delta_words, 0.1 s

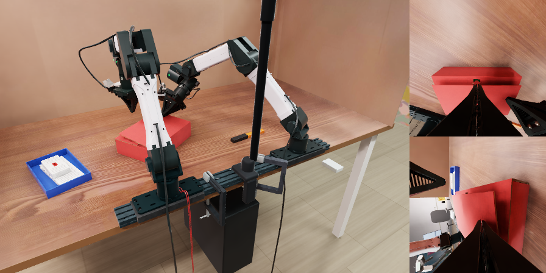R -167 479 1031, -60 57 -56, 30 81 50, 0. L -280 438 988, 0 100 0, 48 0 88, 0. Camera 565, 0 49 87, 100 0 0

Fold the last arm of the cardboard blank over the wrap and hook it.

R right 6 down 36 away 1 tipaway 1 cw 1 tipright 5
